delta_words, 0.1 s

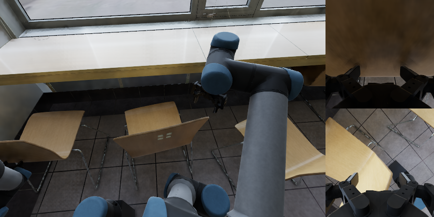R 176 495 431, -1 100 0, 78 1 -63, 85. L -826 796 304, -5 50 87, 100 1 5, 85. Camera 600, -2 76 65, 100 2 0

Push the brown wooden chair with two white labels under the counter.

R right 0 L left 9 down 1 away 27 cw 1
